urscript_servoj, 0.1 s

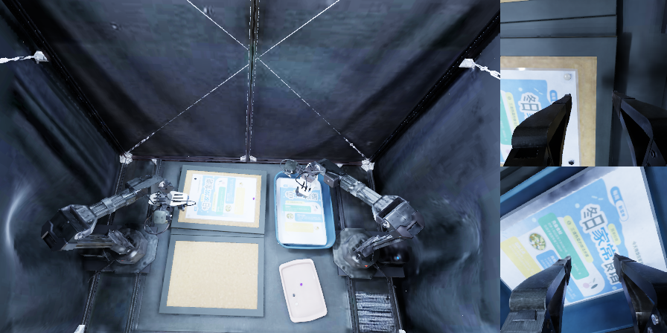R joints -52 -2 26 12 60 -34, 243 -228 111, -2 20 -98, 91 -39 -10, 43. L joints 50 -16 45 -13 63 146, 148 290 94, -16 -13 -98, 3 99 -14, 43. Camera -211 11 1238, 44 -2 -90, 2 -100 3
servoj([-0.9107, -0.0414, 0.4588, 0.2178, 1.0443, -0.5960]) # right
rq_move(84) # right
servoj([0.8657, -0.2814, 0.7871, -0.2186, 1.0910, 2.5544]) # left
rq_move(83) # left

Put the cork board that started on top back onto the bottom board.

servoj([-0.8570, 0.1848, 0.1663, 0.2643, 1.0797, -0.6949]) # right
rq_move(81) # right
servoj([0.8773, -0.1517, 0.7919, -0.1886, 1.0906, 2.5846]) # left
rq_move(79) # left
